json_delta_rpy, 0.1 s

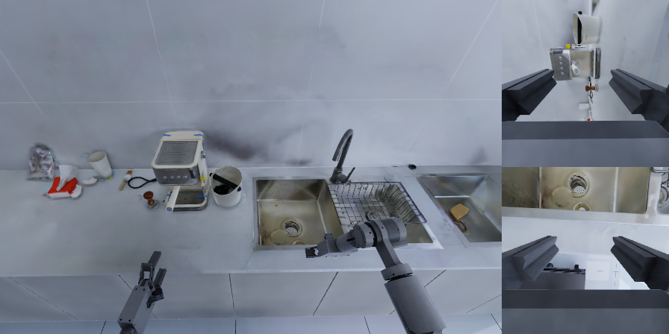R 535 -264 234, 34 2 -94, 6 -100 0, 74. L 472 297 313, 98 -8 -17, -17 2 -99, 74. Base. Camera 105 2 1074, 73 0 -68, 0 -100 0

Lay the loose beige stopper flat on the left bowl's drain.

{"base": {"forward": 5.0, "left": 0.4, "turn_left": 0.0}}
